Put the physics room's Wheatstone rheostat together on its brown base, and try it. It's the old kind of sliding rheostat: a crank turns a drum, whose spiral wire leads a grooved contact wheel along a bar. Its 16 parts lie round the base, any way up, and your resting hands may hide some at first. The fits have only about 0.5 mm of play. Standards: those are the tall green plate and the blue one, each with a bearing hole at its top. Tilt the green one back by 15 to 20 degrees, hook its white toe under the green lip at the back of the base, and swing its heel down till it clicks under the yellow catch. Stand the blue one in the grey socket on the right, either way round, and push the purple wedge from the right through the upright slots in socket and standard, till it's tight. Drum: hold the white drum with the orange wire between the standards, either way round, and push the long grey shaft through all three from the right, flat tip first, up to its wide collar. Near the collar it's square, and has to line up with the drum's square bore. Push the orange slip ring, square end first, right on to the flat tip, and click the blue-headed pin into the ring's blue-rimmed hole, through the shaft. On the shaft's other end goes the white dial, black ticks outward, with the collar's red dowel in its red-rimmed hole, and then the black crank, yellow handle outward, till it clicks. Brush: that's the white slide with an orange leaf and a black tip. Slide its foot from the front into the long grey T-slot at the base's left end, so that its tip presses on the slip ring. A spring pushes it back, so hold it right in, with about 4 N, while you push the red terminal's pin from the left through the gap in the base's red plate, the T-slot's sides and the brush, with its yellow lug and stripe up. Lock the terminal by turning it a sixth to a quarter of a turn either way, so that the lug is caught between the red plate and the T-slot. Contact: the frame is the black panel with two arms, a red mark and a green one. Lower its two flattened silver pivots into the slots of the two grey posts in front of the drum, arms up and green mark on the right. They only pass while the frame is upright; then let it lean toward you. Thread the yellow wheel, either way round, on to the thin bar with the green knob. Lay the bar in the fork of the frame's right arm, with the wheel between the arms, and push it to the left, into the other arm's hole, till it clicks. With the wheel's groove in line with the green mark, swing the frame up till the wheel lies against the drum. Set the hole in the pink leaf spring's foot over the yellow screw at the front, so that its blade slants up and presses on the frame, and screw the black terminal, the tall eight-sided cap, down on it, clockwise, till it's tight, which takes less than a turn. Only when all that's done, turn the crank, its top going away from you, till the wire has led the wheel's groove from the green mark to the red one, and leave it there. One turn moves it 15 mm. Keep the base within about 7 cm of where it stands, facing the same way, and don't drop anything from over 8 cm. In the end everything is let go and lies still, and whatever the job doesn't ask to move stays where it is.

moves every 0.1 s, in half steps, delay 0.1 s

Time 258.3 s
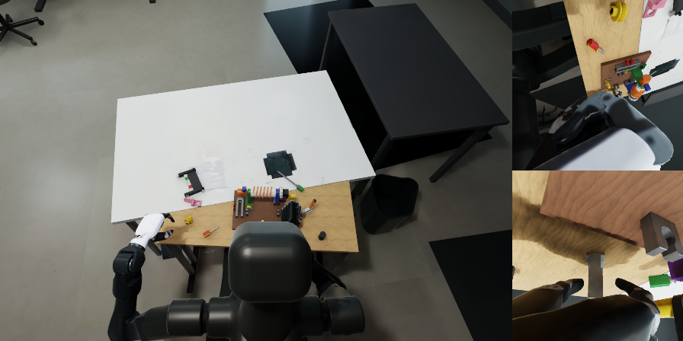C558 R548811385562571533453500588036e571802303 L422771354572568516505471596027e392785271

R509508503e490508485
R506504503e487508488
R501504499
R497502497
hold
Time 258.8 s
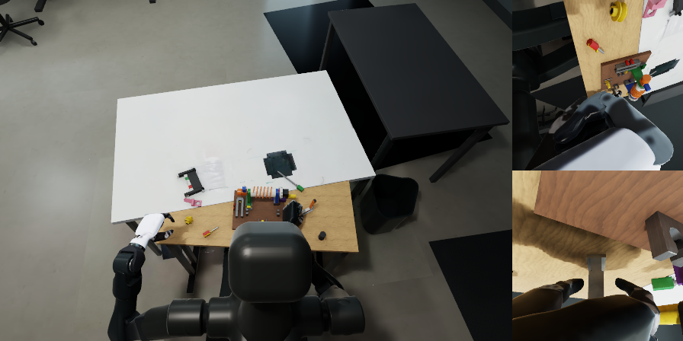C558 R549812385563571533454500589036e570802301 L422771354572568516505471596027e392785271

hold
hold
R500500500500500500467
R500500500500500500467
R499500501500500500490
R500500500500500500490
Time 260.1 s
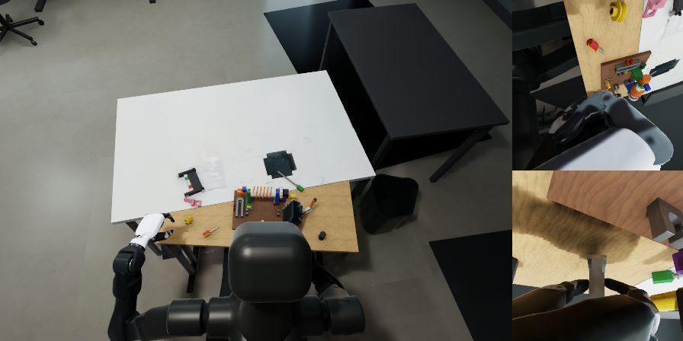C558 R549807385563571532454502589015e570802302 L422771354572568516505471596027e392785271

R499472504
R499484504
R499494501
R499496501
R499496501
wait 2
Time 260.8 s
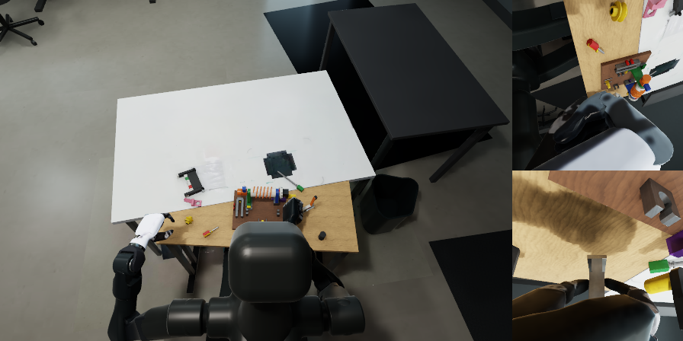C558 R549804385563571533453501588015e570801304 L422771354572568516505471596027e392785271

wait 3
R474490498496486502490
R449478496492472503490
R437468485497466503490
R437468476502468504490e526486522
R454482476503476503490e532484522
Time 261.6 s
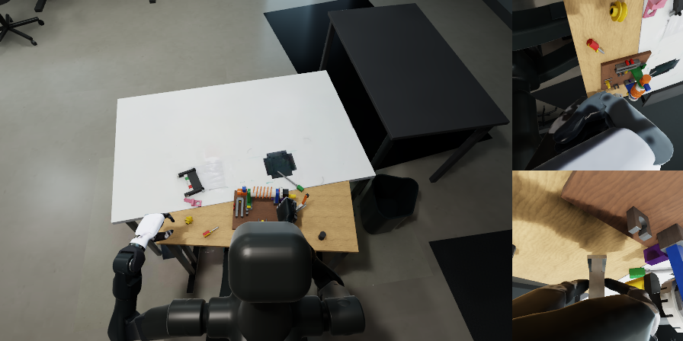C558 R539801383554574539439503579015e570800307 L422771354572568516505471596027e392785271

R457482478503476500490
R450484474503474500490
R451484476503476503490
R444490474501476501490e510484524
R434492473500474500490e509480534
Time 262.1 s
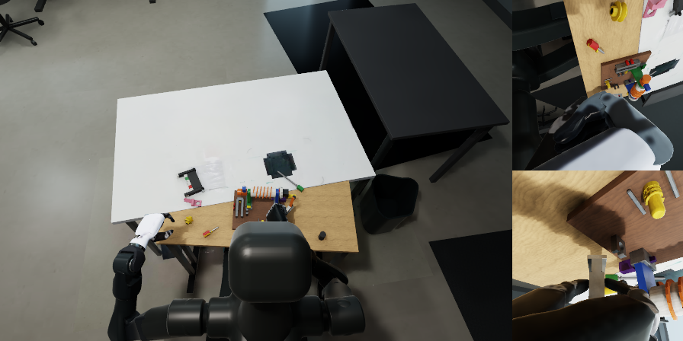C558 R525797376542575551422501563015e573798310 L422771354572568516505471596027e392785271

R433490475501474499490
R436488478503474500490
R431492473503474500490e494480536
R429494471501472499490e494476541
R430496475501472499490
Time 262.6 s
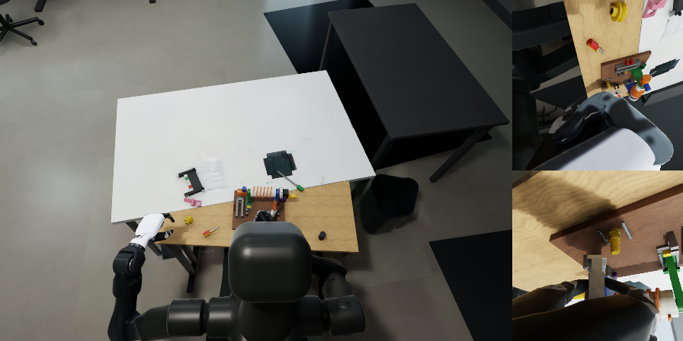C558 R511797369532575558411502546015e573795316 L422771354572568516505471596027e392785271

R430500478501472501490
R436504478500474503490e491480530
R437516476499474501490e495478531
R440516482501474499490
R449518487501476499490
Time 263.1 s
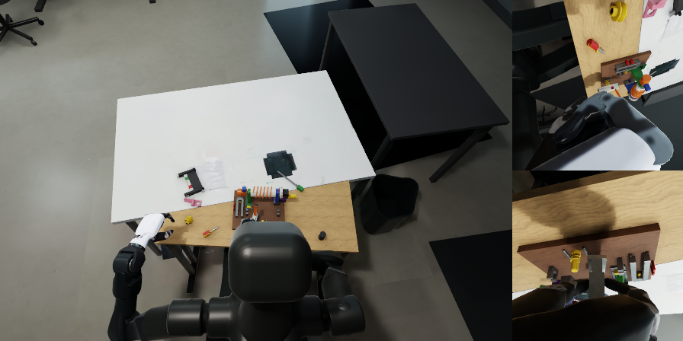C558 R495798363516575564403500525015e570791322 L422771354572568516505471596027e392785271

R457518487500480500490
R464518488499484501490e499480524
R470516491499486499490e499478527
R477510498501488499490
R487506502503492500490
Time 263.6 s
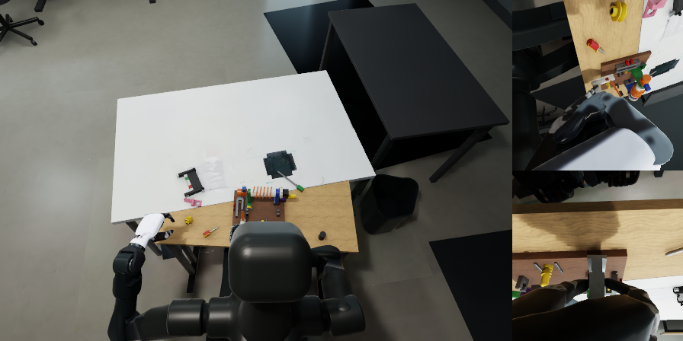C558 R485802359506576565400500509015e569788326 L422771354572568516505471596027e392785271

R493510502
R496514502500498500490e503490511
R496516502499498499490e505488513
R496514504500496500490
R494514506
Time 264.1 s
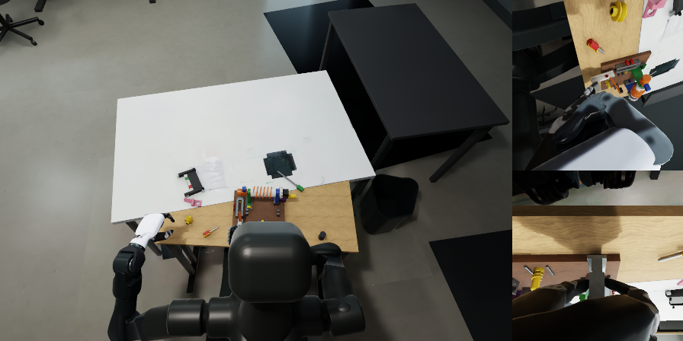C558 R482804359503576565400500505015e569786328 L422771354572568516505471596027e392785271

R499512504
R501508501
hold
hold
hold
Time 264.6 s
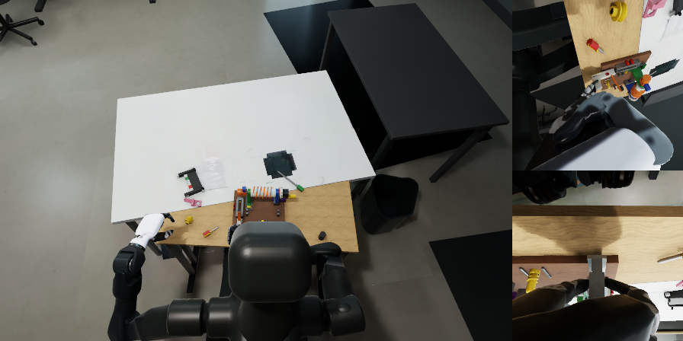C558 R482805360503576565400500504015e569786328 L422771354572568516505471596027e392785271

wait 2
R500506500500498500490
R499510501
R502514504
R502514504
R500510503
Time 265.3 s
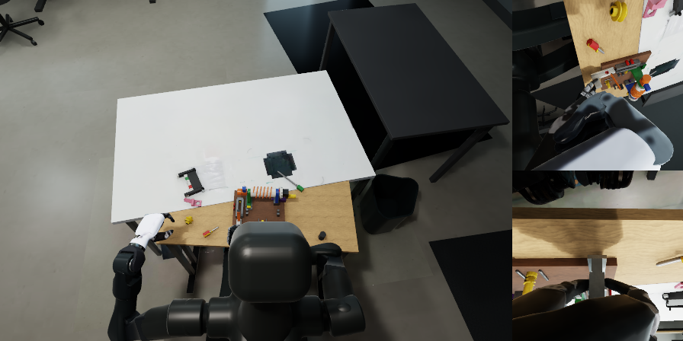C558 R482807361502576565400499503015e570786328 L422771354572568516505471596027e392785271

R501504501
hold
R501504499
hold
R500504500
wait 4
R503502503
R506504506501500499490
R504504504
R504502504
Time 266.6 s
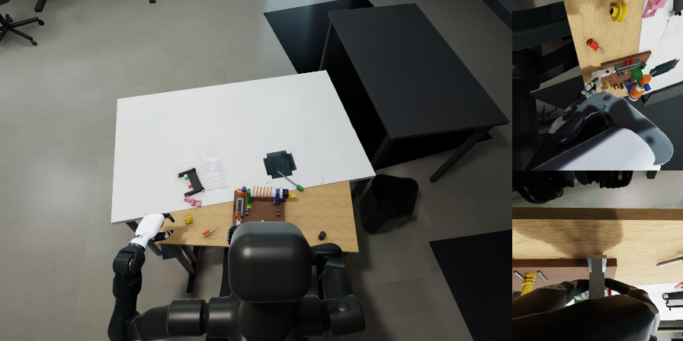C558 R481807361501575566400499503015e570786328 L422771354572568516505471596027e392785271

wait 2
R503502503503500497490
R504504501506500497490
R504504504
R503502506
R502500507
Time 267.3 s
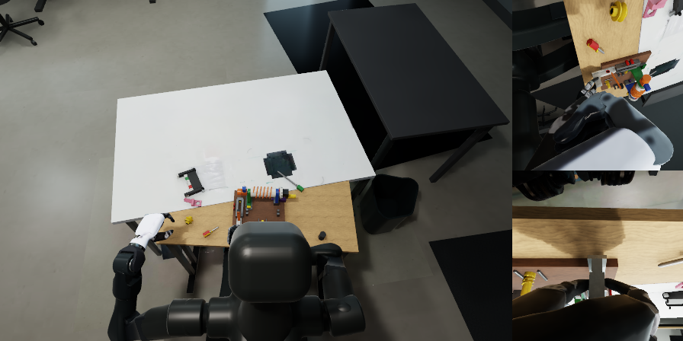C558 R482808361502574568400500503015e570786328 L422771354572568516505471596027e392785271

R502500510
R502500510
R502500510
R502498513
R503500514
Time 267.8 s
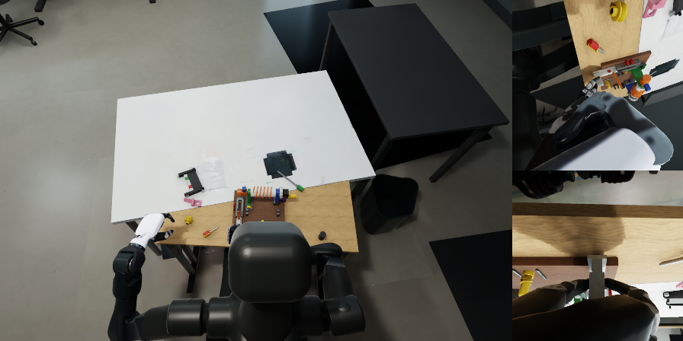C558 R482808363502573568400500502015e570786328 L422771354572568516505471596027e392785271

R502500516
R502502516
R502500516
R502500516
R502500516
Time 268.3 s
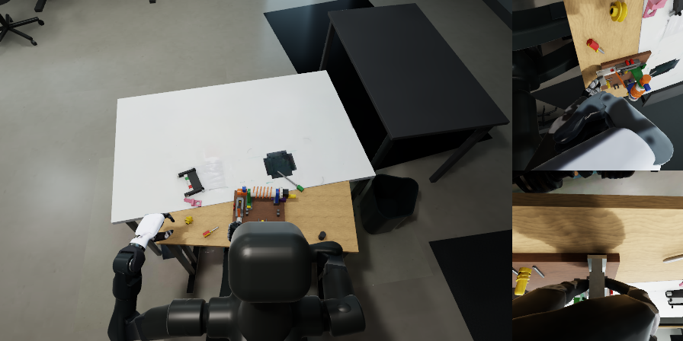C558 R482808366502573568400500503015e570785329 L422771354572568516505471596027e392785271

R500498517
R500500511
R502500507
R500500500
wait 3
R499498507
R500498514
R502500510
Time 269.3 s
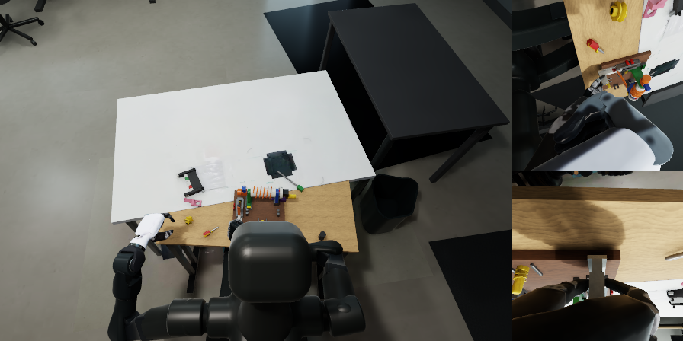C558 R482808367502574568400500503015e570784330 L422771354572568516505471596027e392785271

R500500500
R500500500
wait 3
R500498506
R500498511
R502502513
R502502513
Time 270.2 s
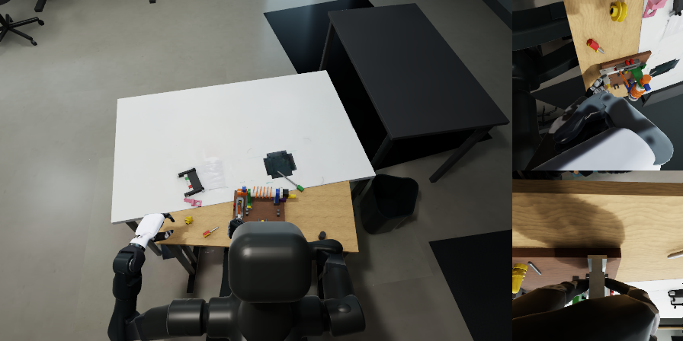C558 R482808369502574568400501503015e570784331 L422771354572568516505471596027e392785271

R502502513
R503500511
R506500511503502497490
R506500511
R503498511
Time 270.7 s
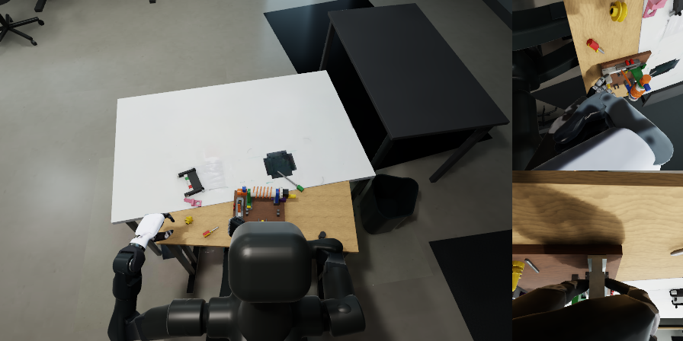C558 R482808371503574568400501503015e570783331 L422771354572568516505471596027e392785271

R503498511
R503498511
R503500514
R503498517
R503498514
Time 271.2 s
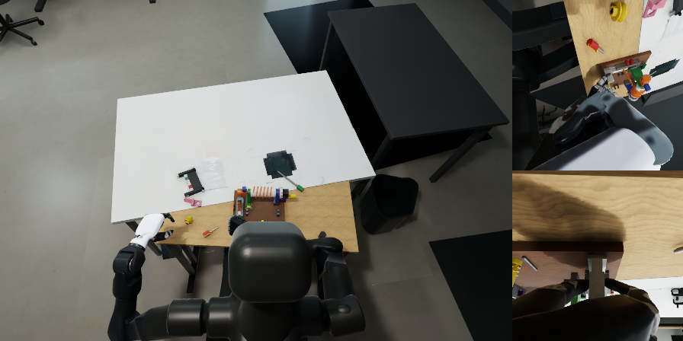C558 R482808373503573568400501503015e570782332 L422771354572568516505471596027e392785271

R503500514
R503500511
R504498510
R503498508
R503500508
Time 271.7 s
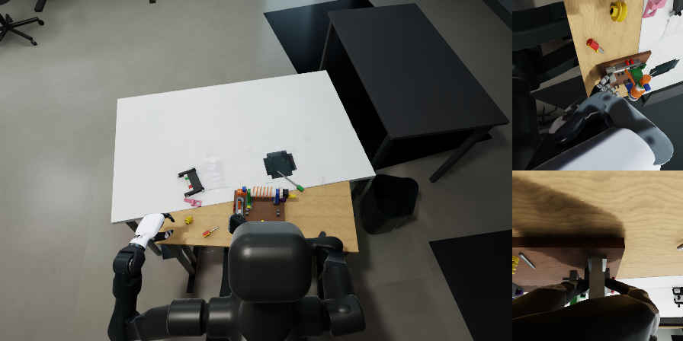C558 R482808375503573568400501503015e570781333 L422771354572568516505471596027e392785271

R500500500
R500500500
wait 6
R502500504
R500500508
R500500511
R500500500
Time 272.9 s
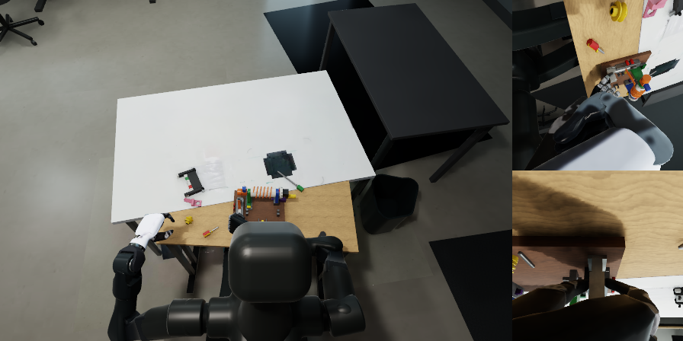C558 R482808375503573568400501503015e570781333 L422771354572568516505471596028e392785271

R500500500
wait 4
R500498503
R500500506
R500500506
R502500507
R506498511
R509496514499504499490
R512498517
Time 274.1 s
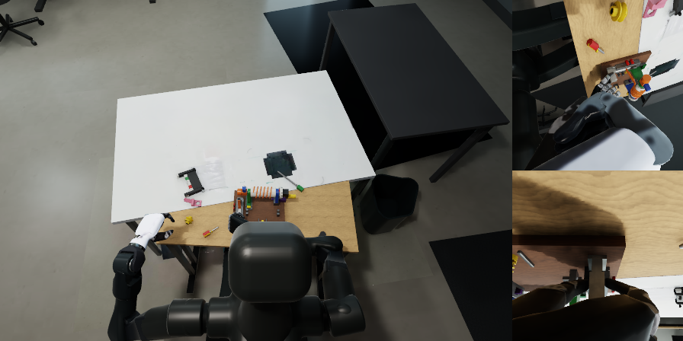C558 R482808376503573568400502503015e570781333 L422771354572568516505471596028e392785271

R506498514
R505500515503504500490
R506502520504506501490
R510502521506506500490e504494504
R513500518e507492507
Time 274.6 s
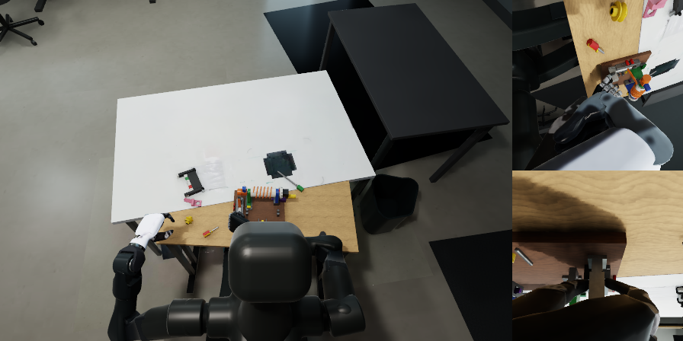C558 R482808377504573569400501504015e569781333 L422771354572568516505471596028e392785271

R513500518500502497490
R512500520496502496490
R509502520
R509502517
R509504514
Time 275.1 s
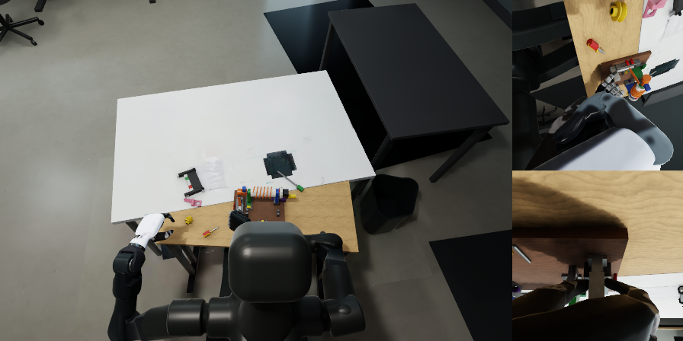C558 R482808379504573568400502504015e569779335 L422771354572568516505471596028e392785271

R506504511
R505504513
R500500500500500500490
R500500500
hold
